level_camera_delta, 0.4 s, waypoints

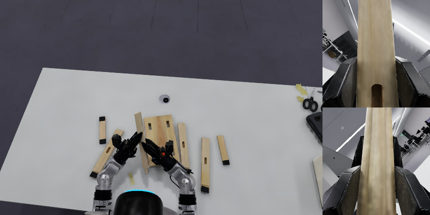R -60 839 326, -73 -45 52, 4 73 69, 34. L -73 815 353, 63 -54 57, -2 -74 -68, 34. Camera 1043, 0 87 49, 100 0 0

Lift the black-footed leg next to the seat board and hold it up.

R498502500499500500466 L502501499500501500522
